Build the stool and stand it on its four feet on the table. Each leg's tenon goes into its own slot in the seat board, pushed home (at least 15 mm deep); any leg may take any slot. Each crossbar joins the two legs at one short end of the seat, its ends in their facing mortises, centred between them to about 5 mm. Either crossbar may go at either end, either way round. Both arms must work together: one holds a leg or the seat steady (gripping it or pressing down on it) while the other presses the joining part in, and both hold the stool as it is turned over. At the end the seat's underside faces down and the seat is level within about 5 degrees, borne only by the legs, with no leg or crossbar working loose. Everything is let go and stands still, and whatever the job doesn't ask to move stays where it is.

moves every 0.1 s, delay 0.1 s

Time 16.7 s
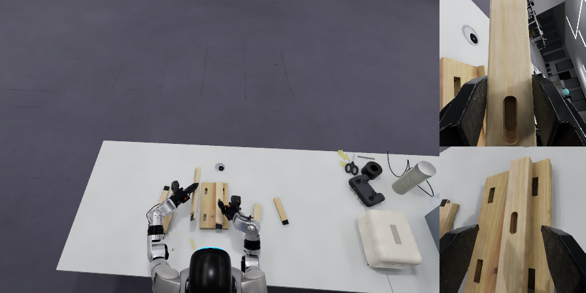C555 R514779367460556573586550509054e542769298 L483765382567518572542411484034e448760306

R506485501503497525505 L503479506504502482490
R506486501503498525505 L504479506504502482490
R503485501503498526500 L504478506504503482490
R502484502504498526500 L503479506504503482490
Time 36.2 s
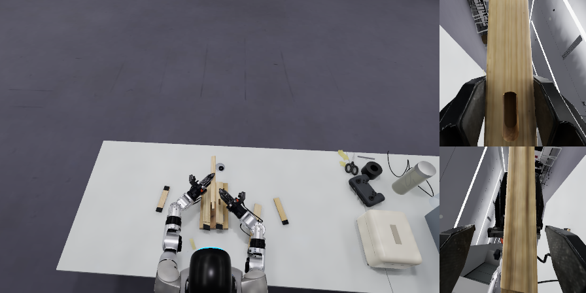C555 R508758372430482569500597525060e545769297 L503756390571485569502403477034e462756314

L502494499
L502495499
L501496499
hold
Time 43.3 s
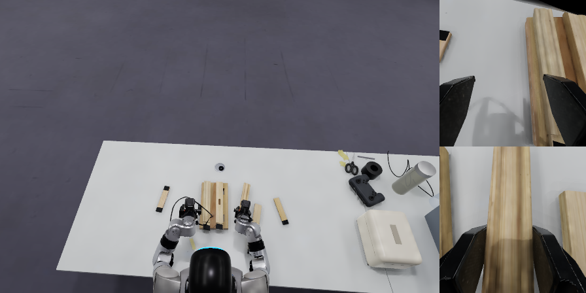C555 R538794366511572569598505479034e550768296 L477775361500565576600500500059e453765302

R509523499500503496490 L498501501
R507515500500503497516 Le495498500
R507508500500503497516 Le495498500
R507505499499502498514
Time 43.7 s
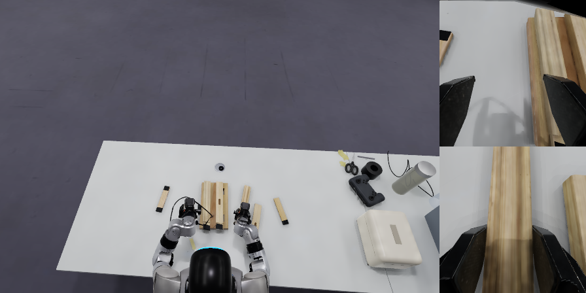C555 R539800365514572568597502478047e550769295 L477775361498565576600502501059e453765302

R506502500
R506502499
R508502499500502497500
R507501500500502498500
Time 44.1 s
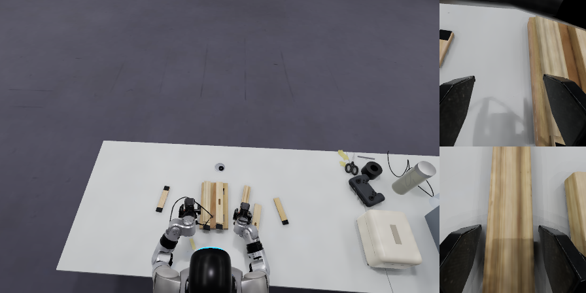C555 R539801365514572568597503478049e550769295 L477775361499565576600501501059e452765302

R505501500
R503501499
hold
hold
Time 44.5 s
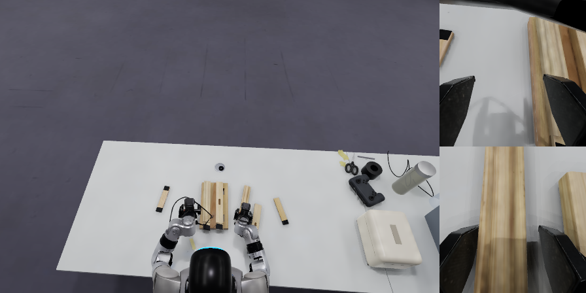C555 R540801365515572568597501477049e550769295 L477775361499565576600501501059e453765302

R499489496 L515503499
R498478492 L529506497
R496471489 L537509497
R501476492499496501500 L536510497501499502508
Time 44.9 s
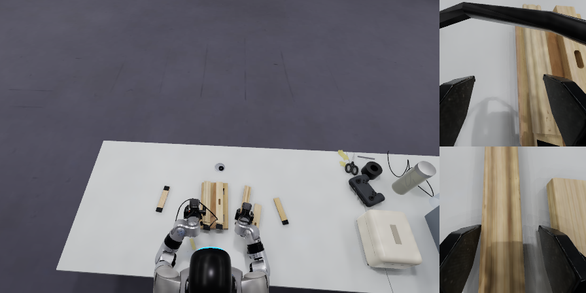C555 R541797364518571568597500475049e550769294 L484776360501566576600499499059e457766303

R509482494499494501500 L537509497501499501508
R515485497498493501500 L538509497
R508489499499495501508e507496502 L524506499e519501500
R513495502498493502508 L525506499
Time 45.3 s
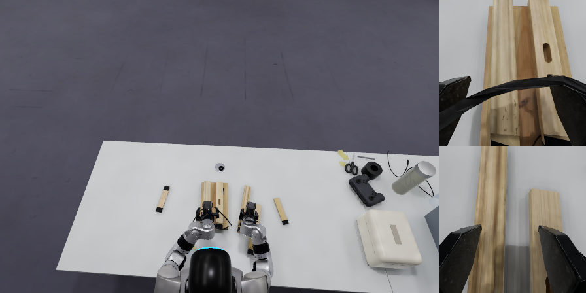C555 R546790362514573567598499480052e554768295 L499780359501566575600499500066e466767303

R509499502499494502500e512494500 L515503499e511499501
R508500502499497501500e510495500 L511501499e505498502
R496501501500498502500e501499500 Le496497504
R498500500e500500500 Le495497505
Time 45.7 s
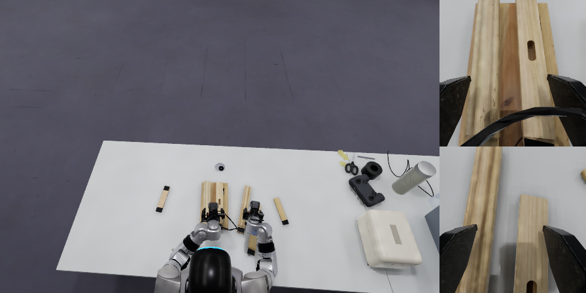C555 R549790362511573567599499485056e557766295 L502781360500565576600500500066e469767303

R511500502499495501500 L518504497
R511500502499495501500e514492500 L517504497e509498502
R510501501e509494500 L511502499e505497503
Re500499501 Le496496505
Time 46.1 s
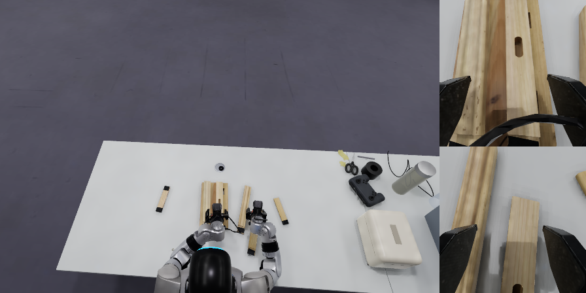C555 R551790363508574567599499489056e560764295 L506782359501566576600499500066e470766304

Re500499501 Le495496506
R514500503498497500500 L515503498
R528501505497492500505 L515503498
R539502506496489500505 L508502499
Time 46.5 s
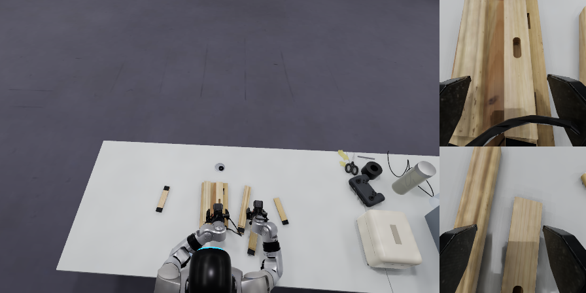C555 R554790363505574567600500492057e562762295 L508782358500565576600500500066e470765306

R535503506497489501500 L499500502
R533504507497489501505 L499499501
R535502508497489501505 L499499501
R536502506497490500500 L499498501
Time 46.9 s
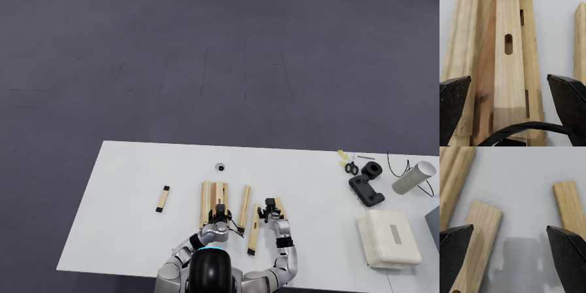C555 R568790366494577563600501508065e572752295 L509783358500566575600500500066e472765306

R526504503498494500500 L499498501
R522503502499495500505 L500498501
R520501503499495500505
R523499504499496499500
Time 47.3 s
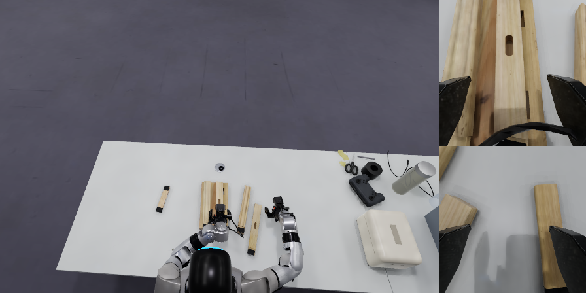C555 R575792367488579560599502517070e574746297 L509783359500565576600500500066e472765306

R520499503499497499500
R518500501499498499500
R516499501500498499500
R515498501500498499500
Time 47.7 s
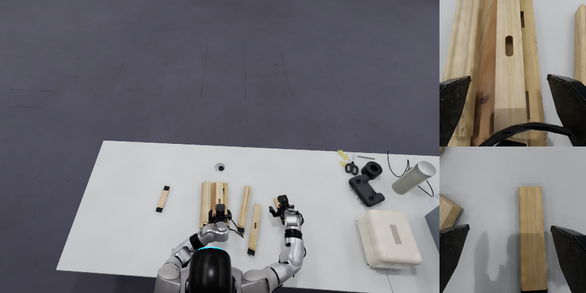C555 R579792368485579559598503521070e574744300 L509783359500565576600500500066e472765306

R514498501
R514499501499499499500
R511499501
R508499500
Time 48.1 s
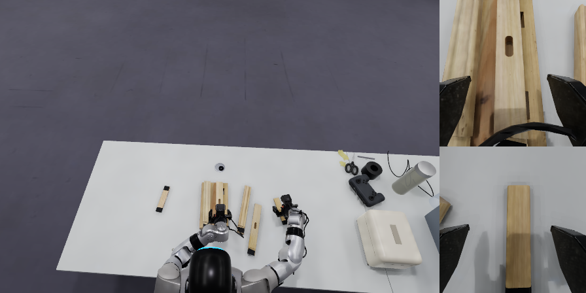C555 R583791369484580558597502524070e573742302 L509782359500565576600500500066e472765306

R505500499
R502499500
R502499501
R502499501
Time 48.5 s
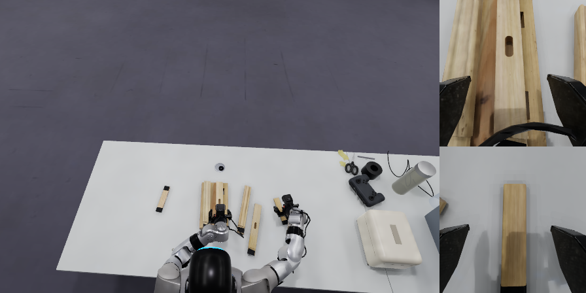C555 R583792368484580558597502524070e572742303 L509782359500565576600500500066e472765306

R502499501
hold
hold
hold
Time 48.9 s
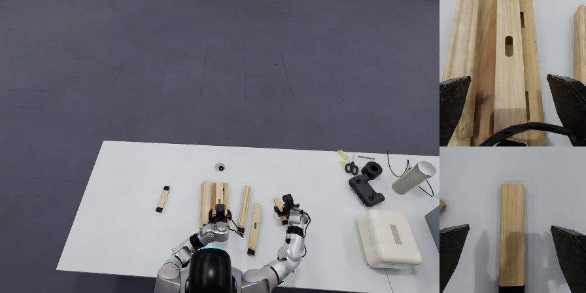C555 R584792369485580558597502523070e572742303 L509782359500565576600500500066e472765306

hold
R500508501505499501486 L500508500500500501493
R501516501509498501486 L500516499500500501493
R501519502509499502489 L499523499499500501494
R502516504507500501500 L498525499
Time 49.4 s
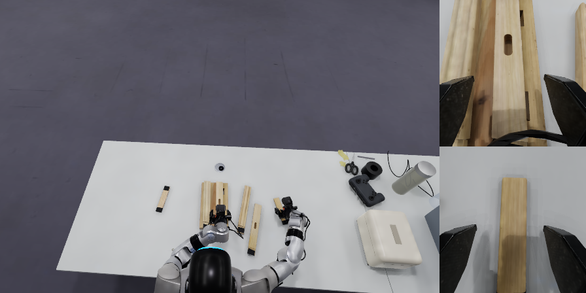C555 R584796368483577561597501526056e572745302 L510785359499564577600501500060e471765305

R503516502504501501500 L499523499
R504518500 L499524499e502508489
R503512499500501499460 L499517499499499501460e503506491
R503507498500500499460 L499509499500499500460
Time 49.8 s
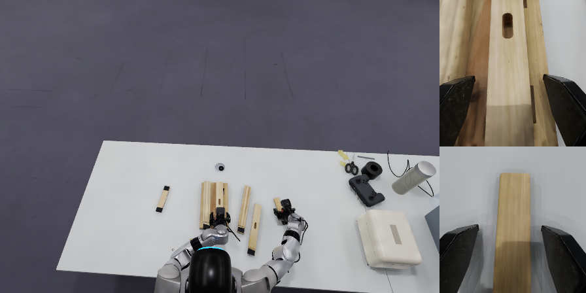C555 R583801370482573566597502525047e569748304 L509792358499565576600501500052e471767303

R503504496499500499461 L499503500500500500460
R502504497499500499473 L500503499499500500467
R501504497498500499473 L500503499499500500467
R501504496498500499473 L500503498499500500467
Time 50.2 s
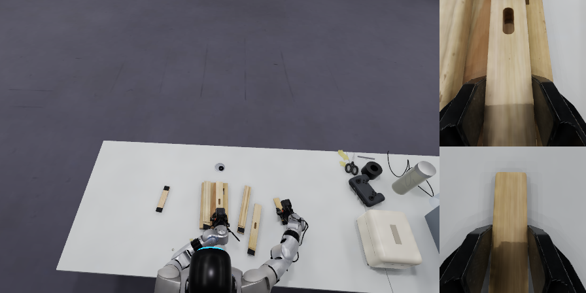C555 R584801370482573566597501525028e568748305 L509793359499564577600501501034e471768302

R501504497 L500503498
R501503497 L500503499
R501503497 L500503499
R500502498 L500503499
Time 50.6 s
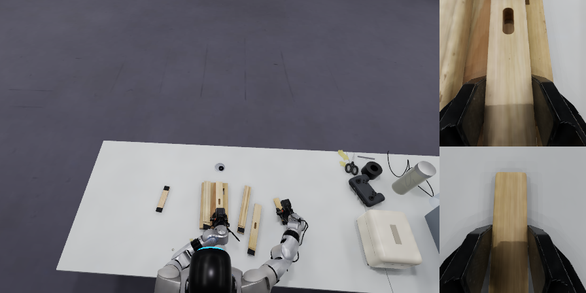C555 R584802370482573566597500526028e568748304 L509793359498564577600501501034e471768302

R501503497 L500502499
R501502498 L500502499
R501502498e500500500 L500502499e498499501
R501483498 L500483499
R500483499e514495486 L500483499e498495508
R496466502 L500467499
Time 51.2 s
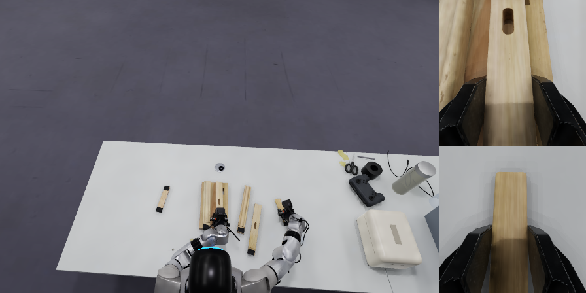C555 R586801367485576563597499524028e570747303 L509792358498566575600501501034e471767303

R483455511508497504490 L496464502504506498490
R481447508512496503490 L495463502505512497490
R481460510511496503490 L495476502505510498490
R471463511516494504490 L497482501506513496490e484501499
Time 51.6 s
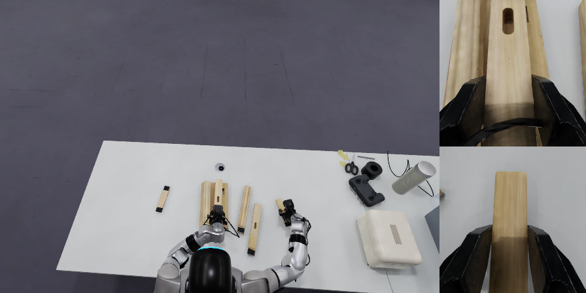C555 R584792365483575564597500526028e576745295 L506784358503565576600501494034e467766305

R467465509520494504490 L494486502507516495490e474501496
R471465509520494503490 L491487503507513497490
R468458514523493503490 L491485504508514497490
R467458511525493503490 L494486501507517495490
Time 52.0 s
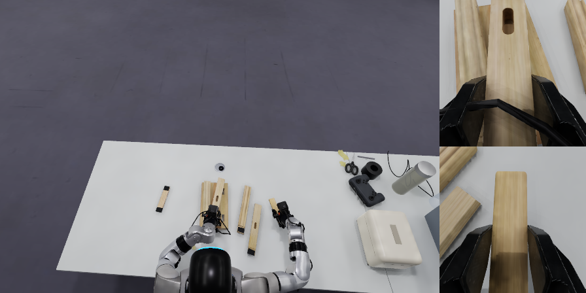C555 R574788364477566571595500531028e578746287 L504782358519561577597498477034e459766304

R472462510521494503490 L492488502506513496490
R470459511523494503490 L496486501507515495490
R467459508524493504490 L493485502508517495490
R472465506521494503490 L489486504508512496490
